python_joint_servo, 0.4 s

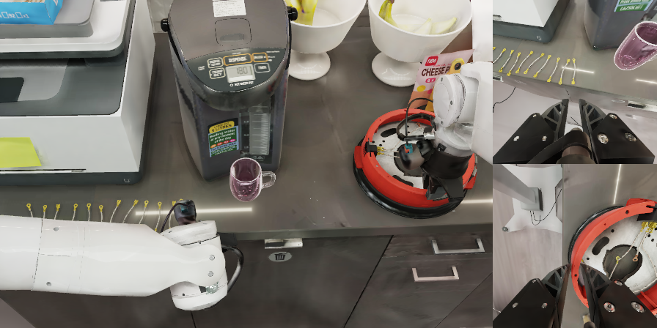R joints 37 -55 -70 -73 48 5 62, 486 -355 71, 0 -4 -100, 100 3 0, 11. L joints -15 -56 30 -122 -151 -17 72, 411 93 51, 53 10 -84, 19 -98 0, 17. Camera 17 12 869, 57 -3 -82, -6 -100 0
right.servo_j([0.643, -0.958, -1.228, -1.273, 0.833, 0.085, 1.086])
right.gripper.move(0.011)
left.servo_j([-0.269, -0.986, 0.518, -2.128, -2.635, -0.304, 1.250])
left.gripper.move(0.017)

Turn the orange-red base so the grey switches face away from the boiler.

right.servo_j([0.644, -0.959, -1.230, -1.270, 0.831, 0.086, 1.086])
right.gripper.move(0.000)
left.servo_j([-0.269, -0.986, 0.518, -2.128, -2.636, -0.305, 1.252])
left.gripper.move(0.016)
